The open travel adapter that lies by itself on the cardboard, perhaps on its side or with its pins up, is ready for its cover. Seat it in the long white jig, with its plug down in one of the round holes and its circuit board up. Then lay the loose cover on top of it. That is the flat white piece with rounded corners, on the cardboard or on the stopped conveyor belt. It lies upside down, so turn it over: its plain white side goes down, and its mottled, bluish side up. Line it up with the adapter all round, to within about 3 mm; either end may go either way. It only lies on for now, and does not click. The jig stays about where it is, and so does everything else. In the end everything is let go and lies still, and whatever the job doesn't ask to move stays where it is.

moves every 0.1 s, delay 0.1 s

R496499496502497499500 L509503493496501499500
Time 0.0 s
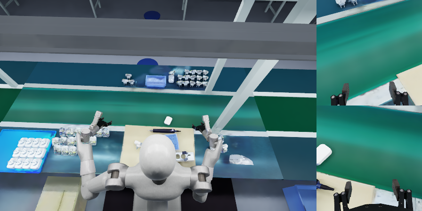C558 R586806398479560578597501525072e578798276 L397802406529557577592504462071e396779280

R492499491503494497500 L517506485493501497500
R489500486503491497500 L524507480490502497500
R487499484504490496500 L527508477489502496500
R490500486504491496500 L525507480491502497500
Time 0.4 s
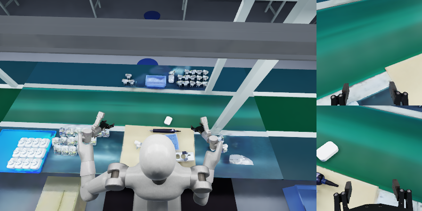C558 R583805395474557578594496534072e578797272 L404805399532565569592496461071e396778278

R488500485504491496500 L524508480490502497494
R488499484504490496500 L527509478489502496494
R488500484504490496500 L526508479490502497495
R489500484504491496500 L526508478490502496500
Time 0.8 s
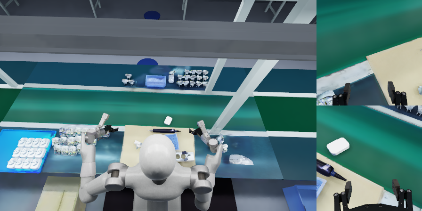C558 R577804389466553578588488546072e579795265 L414808390537573558591486460065e395777276

R487499483504490496500 L528508477489502496500
R488499484504490496500 L526508479490502497500e495493498
R488500484504490496500 L526508479490502496495e479474495
R487500484504490496500 L525510477488502497495
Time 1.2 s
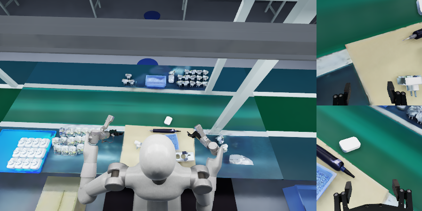C558 R572803384458550576579479557072e580793259 L425810381543578546588474461064e394775275

R488500485504491496500e512489484 L522512476488502499500
R488499484504490496500e514488484 L522511475489503499500
R488501483504489495500 L525510475488503497500
R488500484504490496500 L523510477489502497500e487477507
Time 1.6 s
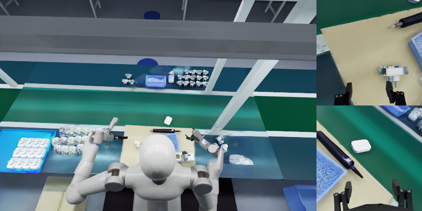C558 R566802378451548573569470566072e583790253 L435814372547582532586464464060e385763275

R489499486504492496500 L521509480490502498495
R490499487503492497500e512489489 L519508481491502498495
R491500489503493497500e514488491 L518505485493502498500e494489507
R494502491502495497500 L514504488495501499500e493486507
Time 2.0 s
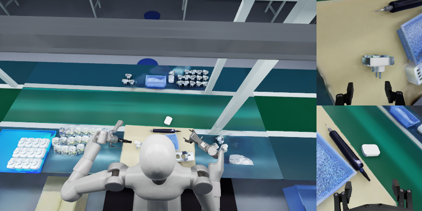C558 R562801373444546569559463572072e586787249 L443817363551584518584456468056e382757278

R495501493501496498500 L508503493497501499500
R496500495501497499500 L507502494497501499500
R495499495501497499500 L507502495497500499500e494484508
R496500495501497499500e509493496 L507501495498500499500e492479509
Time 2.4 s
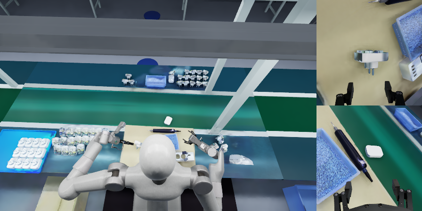C558 R560802371442546568554460574072e588785247 L447818360553584513583452470056e380754280

R497500496501497499500e510492497 L503502494498501501500
R498501496 L505502495498501500500
R497500497500498499500 L506501496498501499500e496487508
R497500497 L506501496498501499500e495482510
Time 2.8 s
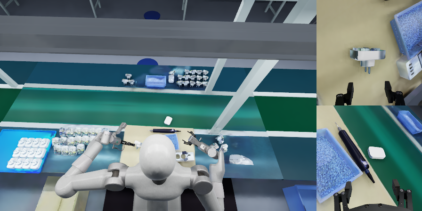C558 R559801370441546566551459575072e590783246 L450819358554584510582451471056e379749282

R497500498501498499500 L501501497
R498500498
hold
hold
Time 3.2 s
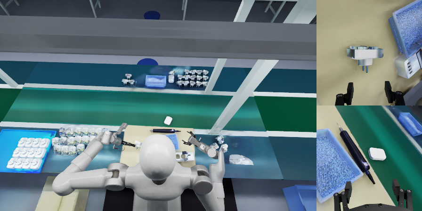C558 R558801369440546566550457575072e591782246 L450820357554584509582451471056e378745285

hold
L504505501501500503500
L507511502503501506500
L514517502505502509500
L516522503506503512500e507522511
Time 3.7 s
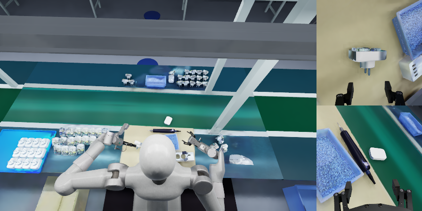C558 R558801369440546565550457576072e591782246 L452823357547587511585458469056e379749285

L519522503506503510500e508520514
L515519504505502509500
L513514502503502506500
L510512502
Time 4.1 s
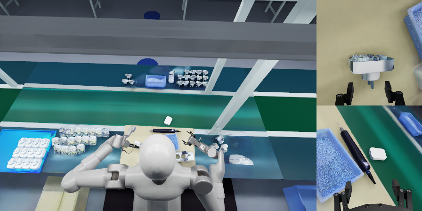C558 R558801369440546565549457576072e591782246 L457832358534592517589474464056e382758289

L506511502e501502507
L504511502e499498508
L501509503
L502506502
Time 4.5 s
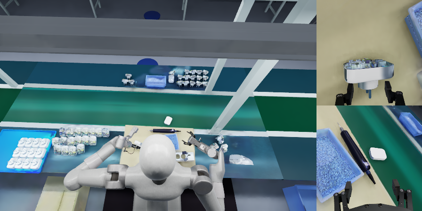C558 R558801369440546565549457576072e591782246 L460837359533593518589475463056e384761291

L503506502
L502507502
L503507501e499497506
L502505501e498495506
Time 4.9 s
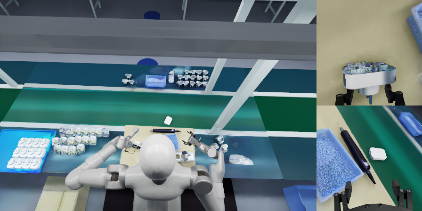C558 R558801369440546565549457576072e591782246 L461839359534593518589475463056e385763292

L499502502
hold
hold
hold
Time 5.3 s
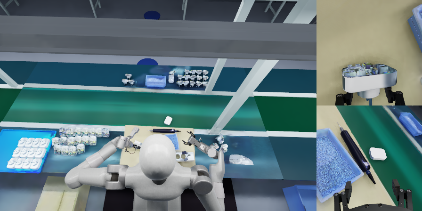C558 R558801369440546565549457576072e591782246 L461840360533593518589475463056e384762294

hold
L500501500501500500468
L500501500500500500468
L500501498499500500479
L500500499500500500491
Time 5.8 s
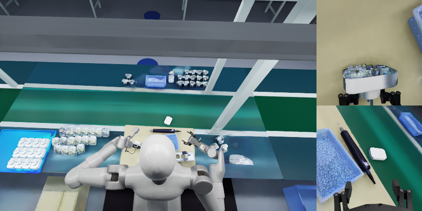C558 R558801369440546565549457576072e591782246 L461840360534592518589475463034e384762294

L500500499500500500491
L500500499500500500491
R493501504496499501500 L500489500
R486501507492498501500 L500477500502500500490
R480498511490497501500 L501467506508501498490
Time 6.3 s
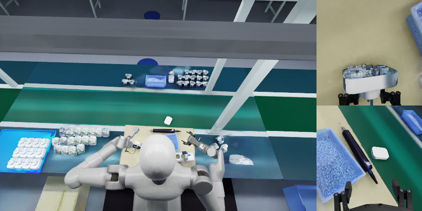C558 R556802369439549563549461578072e592783249 L461838359534593517589475463034e384760293

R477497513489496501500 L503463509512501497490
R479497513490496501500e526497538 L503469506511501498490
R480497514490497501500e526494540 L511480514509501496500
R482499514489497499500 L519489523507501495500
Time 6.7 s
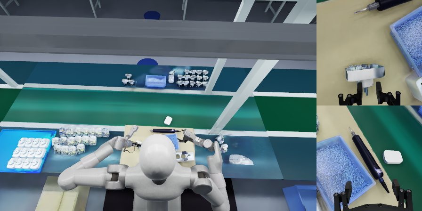C558 R547802373435557550546477586072e600783261 L463825362538588530588476458024e380752291

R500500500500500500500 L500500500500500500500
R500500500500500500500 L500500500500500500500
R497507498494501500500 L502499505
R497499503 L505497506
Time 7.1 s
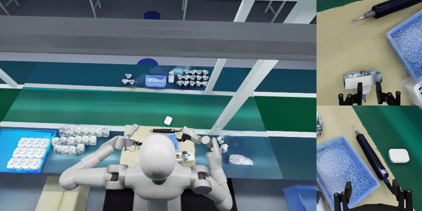C558 R545803374435560546545483587072e604782267 L465824365540586532587475457024e381754292

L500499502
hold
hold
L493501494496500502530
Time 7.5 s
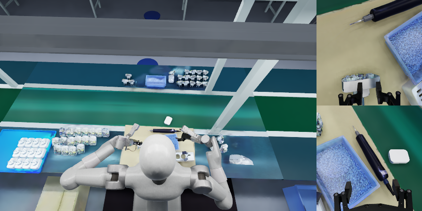C558 R545803375435560546545483588072e604782268 L466824365541586532587475457024e381755292

L487503487492499504530
L484509486491499505520
L485513486491500505500
L494519494494500504500
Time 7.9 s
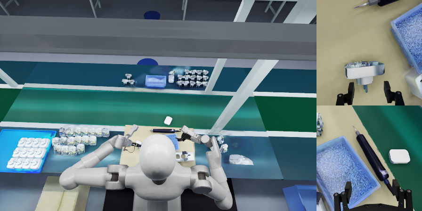C558 R545803375435560545545483588072e604782268 L461827360535591522588475460053e381754292

L503520502
L506514502
L505511501
L505512502e502503506
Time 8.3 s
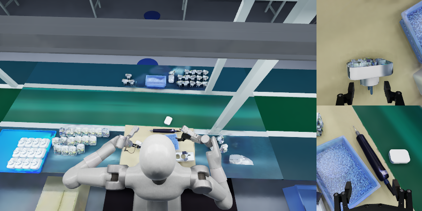C558 R545803375435560545545483588072e604782268 L461833360533593519589477461053e383758294

L505511502e502502507
L502508503
L503506502
L503506502
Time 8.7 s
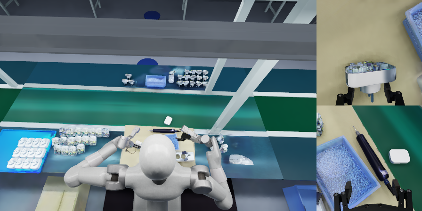C558 R545803375435560545545483588072e604782268 L462838360533593519589477461053e384760295

L503506502
L504506502
L503505502
L502502502e499497504
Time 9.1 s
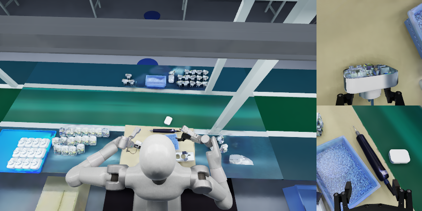C558 R545803375435560545545483588072e604782268 L463840360533593519589477461053e385762296

Le498496504
hold
hold
hold
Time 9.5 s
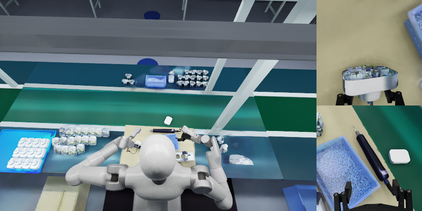C558 R545803375435560545545483588072e604782268 L464841361533593519589476461053e385761297

L500499500500499500466
L500499500500499500466
L500500500500500500478
L500500500500500500487
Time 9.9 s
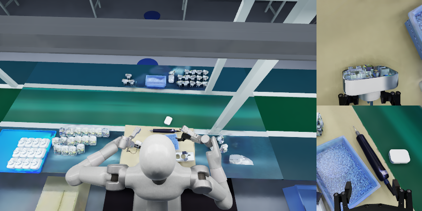C558 R545803375435560545545483588072e604782268 L464840361533593519589476462034e385761297

L500500500500500500487
L500500500500500500486
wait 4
R495499503498499500500 L500493500
R490499506495498501500 L500486500
R484498509492497501500 L500475502504501499490
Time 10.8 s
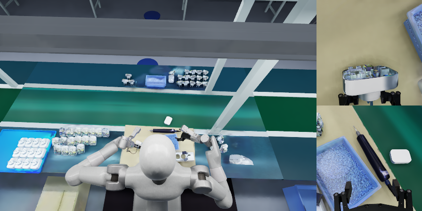C558 R543803375434561543545486588072e605782271 L464839360533593519589476462034e384760297

R481498512490496501500e511492542 L500469503508501498490
R477495514489496501500e510489549 L504468508512501497490
R480496518489496499500 L507469513515503497490
R487495512494497500500 L506482508509502498490
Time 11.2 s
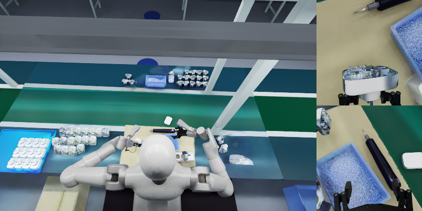C558 R535804379431566529541503591072e608780286 L465827364537588531588478457034e381754294

R489494511495498500500 L509493514507502499490
R485498508492497501500e501489530 L516496525511504499490
R483496511493497501500e501487532 L519495528511504498490
R487497513492498499500 L519495528511504498490
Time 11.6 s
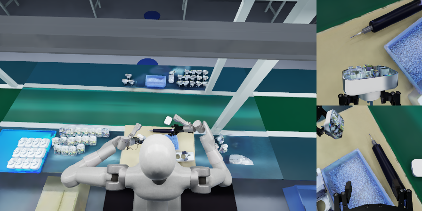C558 R528803383428567519537514592072e607778300 L469823371540582541585484450034e382756295

R484497513491498500500 L520494530513504498490
R483496511493497501500 L518496526511503497490
R482496512491497501500e493484533 L521496524512502496490
R479496513489496501500e491479538 L524494525515502496490
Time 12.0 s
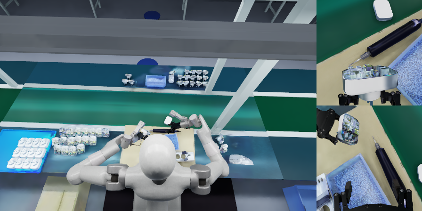C558 R522803387427568507534527590072e604775312 L477821383545572553582490444034e386763299

R488496514494498500500 L519496515510502497490
R484494511493498501500 L519497511510500496490
R481498509490497501500 L522495514513500494490
R484497509493497501500e490481525 L519499506508500495490
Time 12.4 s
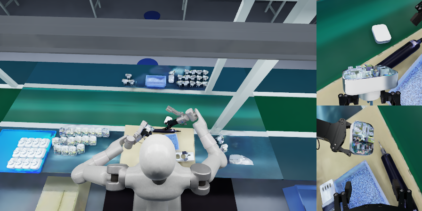C558 R516803391426567495530539587072e600769323 L486818391549557565581497442034e390769300

R488496509494498501500e494480522 L515500504507499496490e510514496
R493499510495499499500 L515498505508499496490
R490497507495498500500 L514499503507500496490
R490498504496498501500 L511499503506500497490
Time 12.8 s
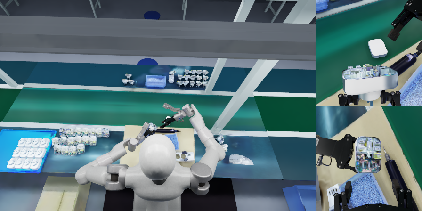C558 R511803395426566487527548583072e596764332 L492816393552546572581499442034e394774299

R494498504497499500500e497486511 L508501500503500498490
R495499502498499500500e500484510 L507500500503500498490
R499500506499499499500 L506499501504499498490
R498499505 L507500500503499498490
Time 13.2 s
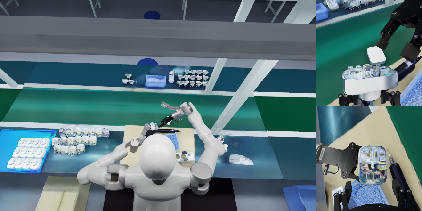C558 R508802396425564482525552582072e593759337 L495816394553539575582500442034e396776299

R495498502498499500500 L508500500503500498490
R495499501497499500500e496486509 L507500501503500497490
R497500501e499485508 L505501500
R502500504 L503501499
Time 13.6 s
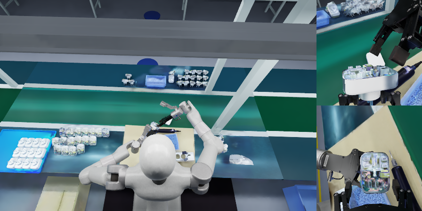C558 R506802396425563479524555580072e592756339 L497815395554534577582499443034e398778299

R502499503
hold
hold
hold
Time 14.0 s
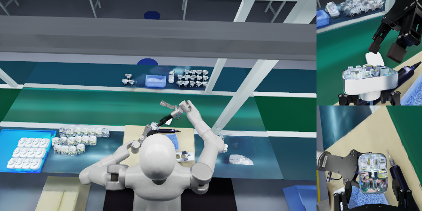C558 R506802397426563479525555580072e592755340 L498815395554534577582499443034e398779299

R495507499
R491512498499501500500
R492510497
R493507497e499497502
R493507498e499495503
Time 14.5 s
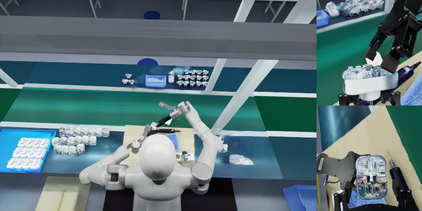C558 R503805397425563479525556579072e590756340 L498815394554534577582499443034e398779299

R495507499
R495505499
R496503498
R496504498
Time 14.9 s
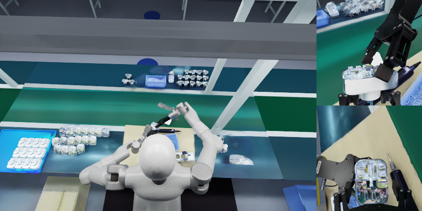C558 R501807396425563480525555579072e590755341 L498815394554534577582499443034e398779299

R495504498
R494505498e499496502
R495504498e500494503
R499503500501500498477
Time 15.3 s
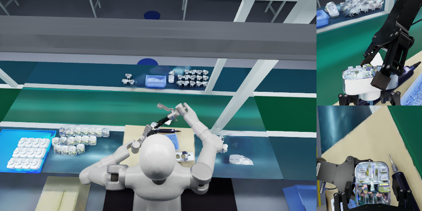C558 R499809395425563479525556579072e589755341 L498815394554534577582499443034e398779299

R500500501501500499477
R500499500500500500485
R500500500500500500490
R500500500500500500490
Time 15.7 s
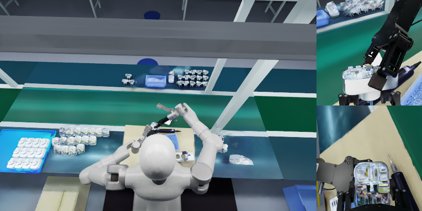C558 R499809396426564480526555579059e589754341 L498816394554534577582499443034e398779299

R500500500500500500491
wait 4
L500500500501500500520
L500500500501500500520
L500501499500500500516
hold
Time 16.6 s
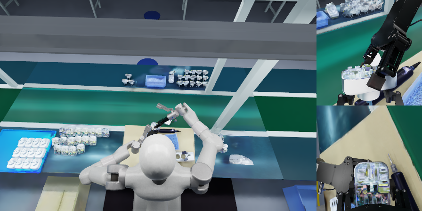C558 R499809396426564480526555579059e589754341 L498815394554533577582499443051e398779299

hold
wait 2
L493496491
L486492481
L482490474
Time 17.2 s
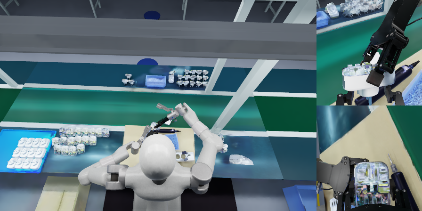C558 R499809396426564480526555579059e589754341 L496814392554533577582500443053e396777297

L481489472
L483491476
R506500492502498499490 L479504482494498503511
R512501485504495499490 L474516485490497506511
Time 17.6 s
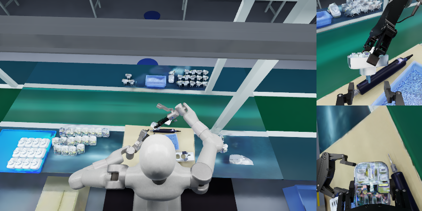C558 R499809395426564480525555580059e590754341 L489811382554535577582499443055e388768291

R514502486504496499490e518493493 L478514489492497506507
R517501480505495499490e523492490 L484512494493498504508
R522500476508492498490 L487511496493498503507
R524501475508492497490 L487510498495498504500
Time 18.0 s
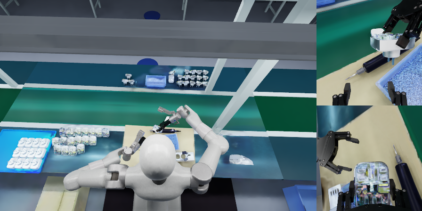C558 R505810388429567479520548585059e598752337 L480818378548548574584498447067e384762289

R524501474507492498490 L493505500498499502500
R524500473508492498490 L498501501
R524500473507492498490
R524501472507492498490
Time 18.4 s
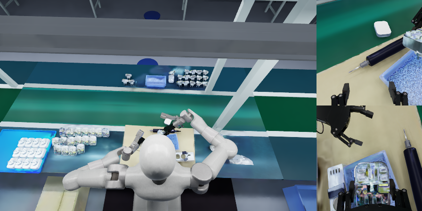C558 R514810377434572479511537592059e608749330 L478820377545552572585499448070e384761289

R524501471507492498490
R523501472507492498490
R524501471507492498490
R524501470507492497490
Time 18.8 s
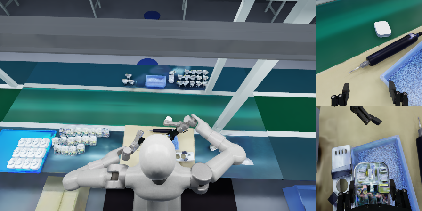C558 R523811366439577480501526597059e616745321 L478820377545552573585499448070e384761289

R524501471507492497490
R523501471507492498490
R524501470507492498490
R524501471507492498490
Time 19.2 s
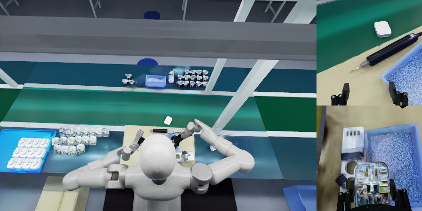C558 R531811355444581482490515598059e623740310 L478820377545552573585499448070e384761289

R522504473506493498490
R520507475505494498490
R516508479504495498490
R513506484504496499490
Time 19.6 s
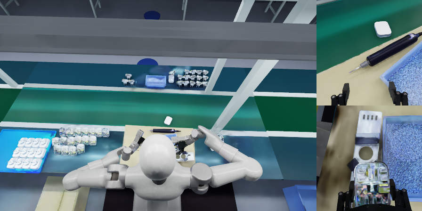C558 R539813344449584485480506598059e628736300 L478820377545552573585499448070e384761289

R509507488503497499490
R507509491502498499490
R504508492
R503506494501498500490
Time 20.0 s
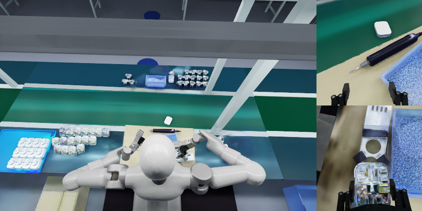C558 R543816340450586486477502597059e629734295 L478820377545552573585499448070e384761289

R503506495
R503505495
R503505495501499499490
R503505495
